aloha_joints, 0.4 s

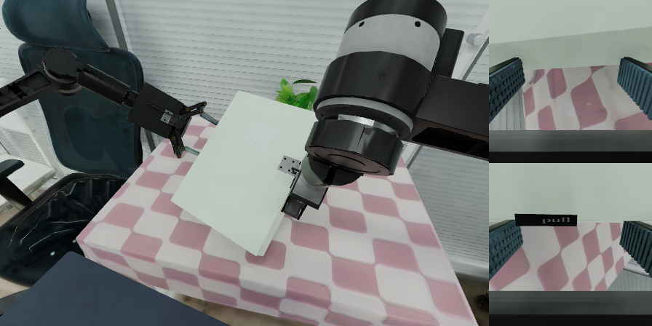R joints 35 93 -81 82 84 5, 484 29 131, 68 9 -73, 73 -17 66, 84. L joints -11 4 -100 47 -65 -71, 547 277 124, 38 -71 -60, -72 17 -67, 83. Torso joints 0. Base. Head 22 40. Camera 104 19 476, 71 28 -64, 36 -93 1
[-0.198, 0.071, -1.744, 0.815, -1.136, -1.240, 0.99, 0.603, 1.631, -1.420, 1.428, 1.468, 0.086, 1.00, 0.000, 0.000, 0.000, 0.000, 0.376, 0.698]

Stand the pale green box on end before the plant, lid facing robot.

[-0.141, -0.059, -1.826, 0.675, -1.001, -1.028, 1.00, 0.602, 1.635, -1.472, 1.265, 1.463, 0.076, 1.00, 0.000, 0.000, 0.000, 0.000, 0.375, 0.698]
